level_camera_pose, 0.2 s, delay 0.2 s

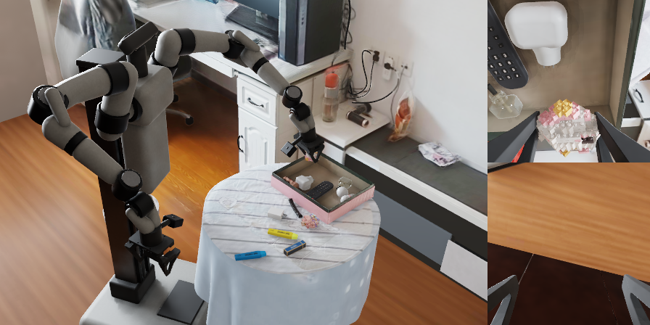R -238 1070 1084, -1 100 0, 84 1 -54, 89. L 247 1144 1709, 19 97 11, -53 1 85, 47. Camera 1249, 0 56 83, 100 0 0
R441767521499600500584501446089 L562786677519597511447501585047

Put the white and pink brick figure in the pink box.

L574793677515598515428501569041
